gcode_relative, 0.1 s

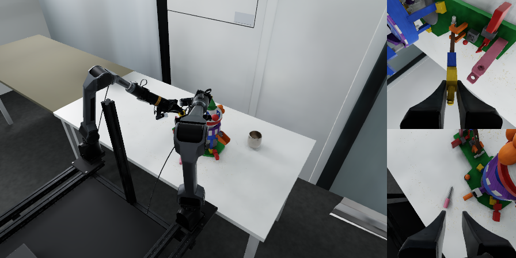R 268 -90 208, 12 35 -93, 80 -59 -12, 22. L 433 106 129, 62 -55 -55, 5 74 -67, 13. Camera -458 -636 948, 63 45 -63, 59 -81 1

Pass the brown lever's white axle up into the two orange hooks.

T2 G91 G1 X0.8 Y3.1 Z0.9 A-0.3 B-0.4 C0.3 S0.0
